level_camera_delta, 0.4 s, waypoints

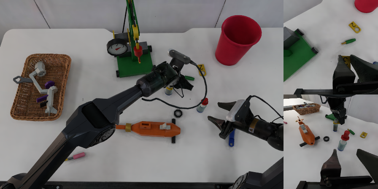R 264 787 297, -66 51 55, 64 -1 77, 62. L 118 786 438, 24 87 42, 86 1 -51, 27. Camera 853, -1 90 43, 100 2 0

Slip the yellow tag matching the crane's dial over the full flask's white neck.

R500500500500500500501 L500502500500500500473
